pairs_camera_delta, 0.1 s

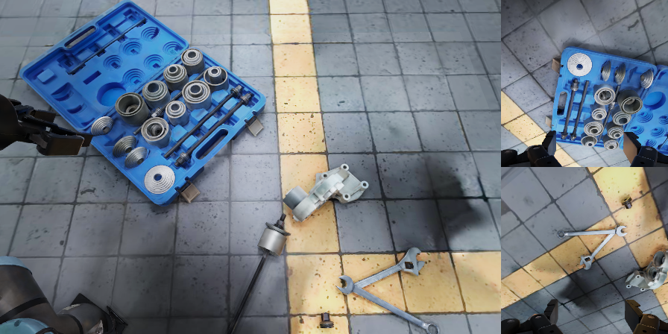R 334 281 346, 25 -5 97, -85 -49 19, 76. L -305 -64 492, 21 -5 98, -87 -47 17, 76. Camera 849, 0 -38 -93

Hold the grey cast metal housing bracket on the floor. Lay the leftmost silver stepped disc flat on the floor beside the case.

R: position x=-18 y=-45 z=+61 rotation rx=-3.8 ry=-2.0 rz=+3.4 grip=-4 | L: position x=-24 y=-16 z=+50 rotation rx=-3.8 ry=-1.6 rz=+2.3 grip=-36
